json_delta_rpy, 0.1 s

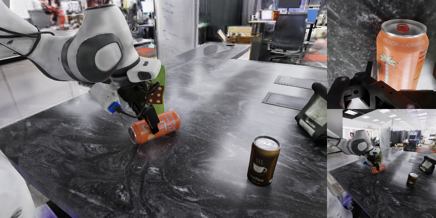R 402 47 43, 25 -6 -97, 28 96 1, 87. Camera 18 -372 390, 66 60 -46, 66 -75 -4

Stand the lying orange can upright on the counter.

{"arm": {"position": {"x": 0.8, "y": -0.1, "z": -2.6}, "grip": 1.00}}
